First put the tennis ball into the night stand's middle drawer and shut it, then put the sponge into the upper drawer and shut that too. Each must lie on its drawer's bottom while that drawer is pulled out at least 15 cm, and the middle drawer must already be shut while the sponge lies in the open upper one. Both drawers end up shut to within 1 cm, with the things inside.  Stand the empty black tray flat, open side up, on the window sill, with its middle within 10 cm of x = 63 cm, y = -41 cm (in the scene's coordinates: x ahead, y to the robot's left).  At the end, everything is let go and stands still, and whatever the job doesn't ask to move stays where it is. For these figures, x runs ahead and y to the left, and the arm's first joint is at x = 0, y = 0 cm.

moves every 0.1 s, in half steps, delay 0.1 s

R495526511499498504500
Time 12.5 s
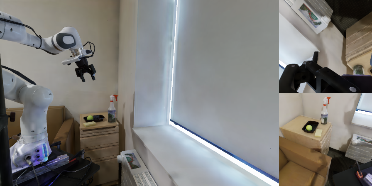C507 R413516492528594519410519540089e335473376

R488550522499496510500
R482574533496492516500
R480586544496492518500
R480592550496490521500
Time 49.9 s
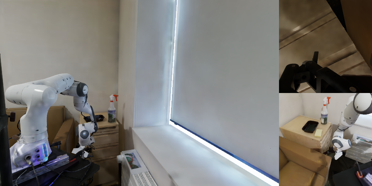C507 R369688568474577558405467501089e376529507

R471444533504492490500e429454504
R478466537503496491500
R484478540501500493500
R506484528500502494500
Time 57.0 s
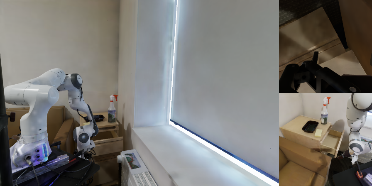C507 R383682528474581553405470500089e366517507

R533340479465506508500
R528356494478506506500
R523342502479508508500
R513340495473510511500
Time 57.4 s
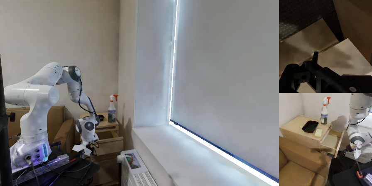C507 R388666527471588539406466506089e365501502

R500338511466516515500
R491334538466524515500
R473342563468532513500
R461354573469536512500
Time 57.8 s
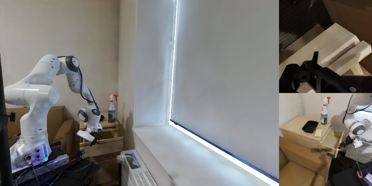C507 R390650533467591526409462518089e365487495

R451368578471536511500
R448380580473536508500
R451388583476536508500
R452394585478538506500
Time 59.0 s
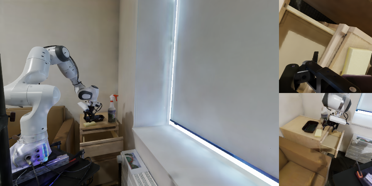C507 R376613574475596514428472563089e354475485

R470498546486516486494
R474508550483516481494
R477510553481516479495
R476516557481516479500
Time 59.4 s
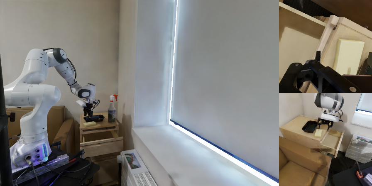C507 R372612584484598511431481570083e347479488

R479518551481516479500
R485520544483516481500
R491516536484514485500
R495518520487510490500
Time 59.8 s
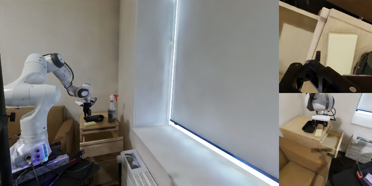C507 R369615593496600505435493575083e341488493

R499518507490506493500
R503516497491504497500
R500514492493504499500
R498510490492504500500
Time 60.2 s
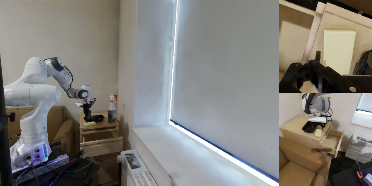C507 R368619597500600503436498577083e339495496

R497508489493504502500
R497508489493504502500
R498504487493504502500
R498498487494504503500
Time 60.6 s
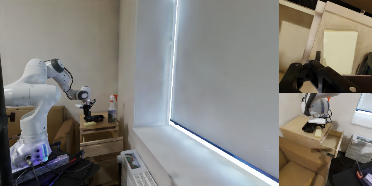C507 R368622597502600502437500577083e338498497

R497492486494502503500
R497488486494502503500
R497488486496502504500
R497488486496502504500e507486496
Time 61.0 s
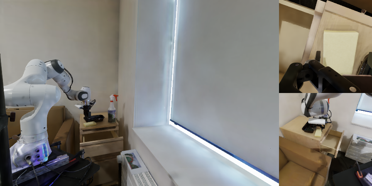C507 R368623597502600501437500577083e338499497

R497488486496502504500
R494488489
R494488492
R497490494
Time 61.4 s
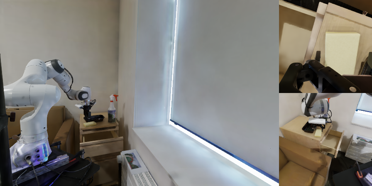C507 R368623596501600500437501578083e338498497

R498492496
R500498494
R498502493
R497504494
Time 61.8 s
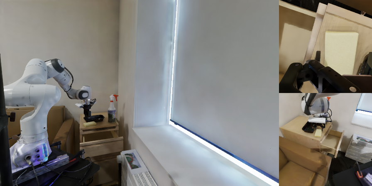C507 R369621596501600499437501578083e339497497

R496504496
R496502499
hold
hold
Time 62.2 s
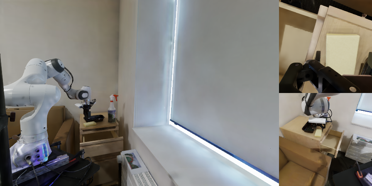C507 R368622595500600499437501578083e339497497

R502500504
R503500503
R503502503
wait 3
R500518503
R499534501
R499548501
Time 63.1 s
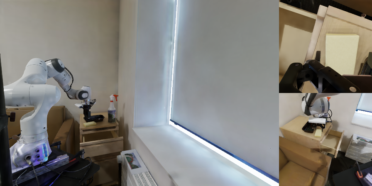C507 R368622595500600499437500578083e339497497

R502554504
R503554508
R504544510
R503538514
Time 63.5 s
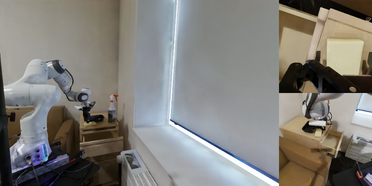C507 R367628594500600499437501578083e339499498

R500532517504500498500
R499532518
R499532518
R500534517
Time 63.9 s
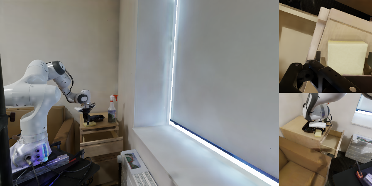C507 R367631594501600499437501578083e339500499

R500532517
R502528518501500501460
R500522520501500501460
R500518520501500501460
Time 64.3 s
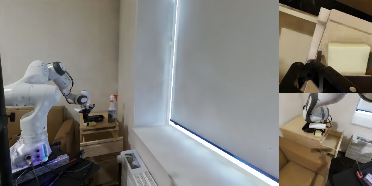C507 R367633594501600499437501578070e339502499

R500516517501500501460
R500516517501500501460
R499518516501500501460
R500516514501500501460
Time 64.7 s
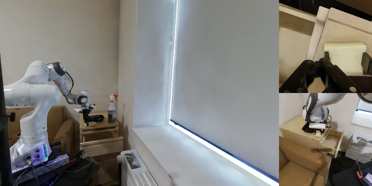C507 R367633595501600500437501578058e339502499

R502514510500500500460
R503510506
R502510504
R503510503
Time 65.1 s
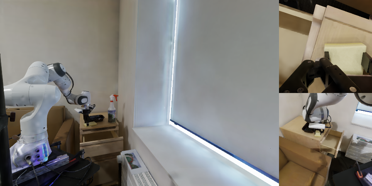C507 R367634596500600500438500578058e339503500

R501510501
R511488488
R519466474
R527424463500492500490
R533384451500488503490
R541388437502472507490
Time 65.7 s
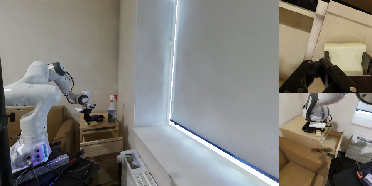C507 R370631596501600501437500578058e340501499

R545408424502458513490
R550446413500450514490
R557476411502446516490
R559494412503444517490e579434473
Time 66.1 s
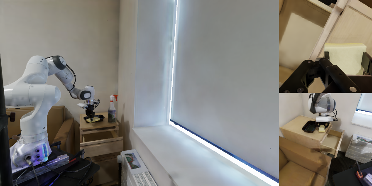C507 R378620590497600503424496565058e344491495

R557500417506442517490e581440475
R559500418509444514490
R559496421510444510490
R538490434507456507490
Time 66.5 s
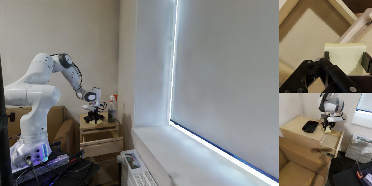C507 R390622580489599503410489542058e355486494

R534494436506456503490
R537500435507452498490
R524500446506462497490
R530508443503458494490
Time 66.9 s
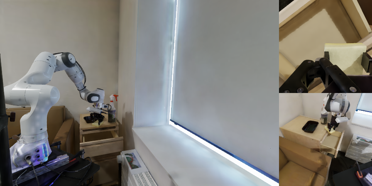C507 R399624574487599503403487522058e361484493

R535512443503452491490
R535522445502446486490
R536530448501444484490
R523548458500442483490
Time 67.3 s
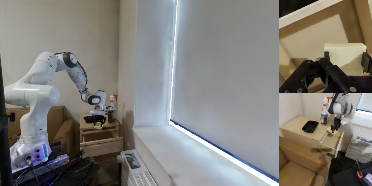C507 R405628568491600503400491500058e364484493

R516566468498440482490
R508584477498448484490
R505596483498458487490e519554532
R507598487498464490490e525560532
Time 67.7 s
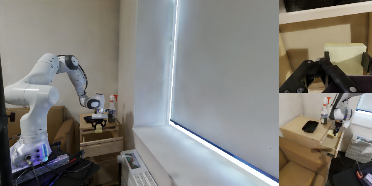C507 R407637564497600501403498475058e366488496

R510598496498474493490
R511596500500484497490
R511594505500488497490
R510596507500490497490
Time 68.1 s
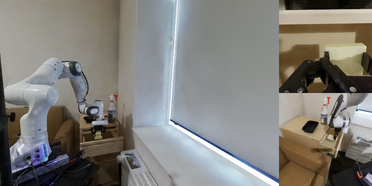C507 R407653563499600500406499466058e369499501

R507598507501492496490
R506594508503492497490
R506570508503494497490
R506560508501494499490
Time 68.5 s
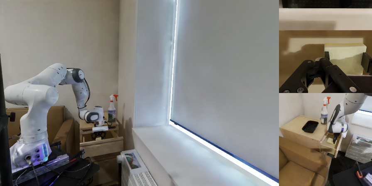C507 R407666563500600499406500465058e371509505

R507548510501494499490
R504542510501494499490
R503538508
R503528506
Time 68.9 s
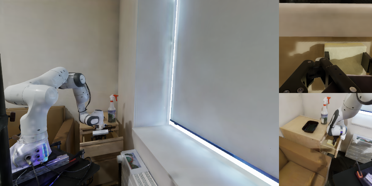C507 R407673563500600499407500464058e372516506

R503524506
R504520504
R504518504
R503518503
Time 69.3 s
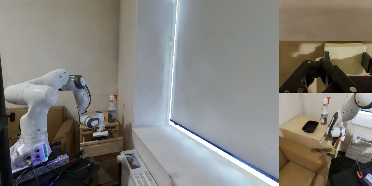C507 R407677563500600499407500464058e373520507

R504520501
R504520501e511516500
R504516501
R504516501
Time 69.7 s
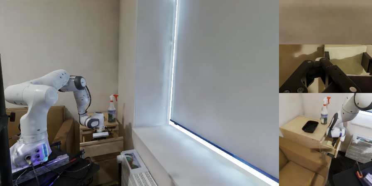C507 R407679564500600499407499464058e373521507

R506516500
R504516498
R504516498
R504516498
R504516498
R504516498
R504516498503496497532
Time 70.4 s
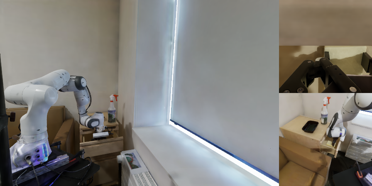C507 R407679564499600499407499464058e374521507

R504516498503496497532
R506514497501496496532
R506512497501496496524
R504478498500496497515
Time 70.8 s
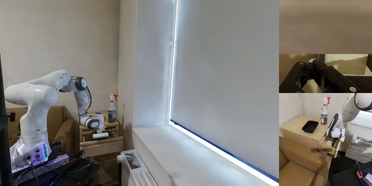C507 R408680564500600500407500464078e375522507

R500444500501498499507
R494396500493502499500
R487356493486506498500
R470326477472516501500
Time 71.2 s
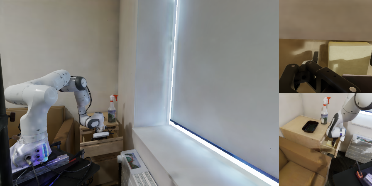C507 R409677566501600501407502462089e374520506

R465356470473514502500
R454352461469520506500
R449354443468528513500
R447346431466534518500
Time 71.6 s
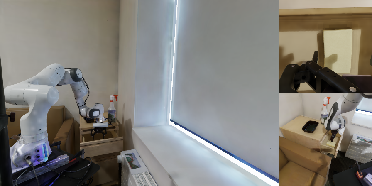C507 R405658567500600491405497469089e367507504

R462376439475528515500
R464386416486530520500e514384442
R461396391496536524500e528372427
R463418368503536528500
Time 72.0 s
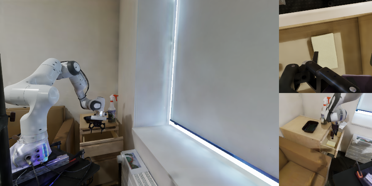C507 R401643562491598483402488482089e366495500

R463430365513536529500
R466442373519530526500
R469456376523526525500
R470466378526524525500
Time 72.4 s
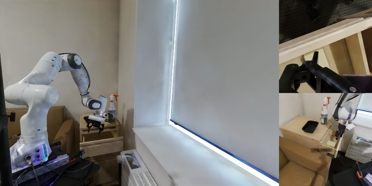C507 R400637547476597491403476499089e373483492

R475470393525520521500
R479490400527520518500
R481508410529522516500
R481514424526520514500
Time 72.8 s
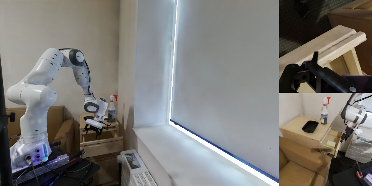C507 R399638534466594507406466507089e382477485

R484536441524516509500
R489554462523514505500
R488576475521512504500
R490566482516508501500
